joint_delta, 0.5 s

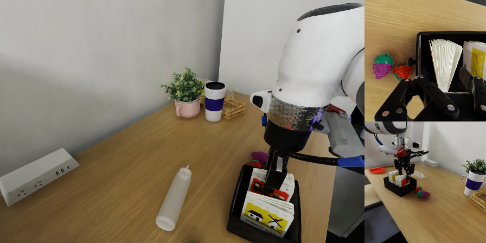R joints 19 16 0 -131 0 147 5, 504 174 90, 0 1 -100, -21 98 1, 62. Camera 482 518 443, 54 -64 -54, -78 -62 -3

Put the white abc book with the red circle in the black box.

R499438501511500424499501
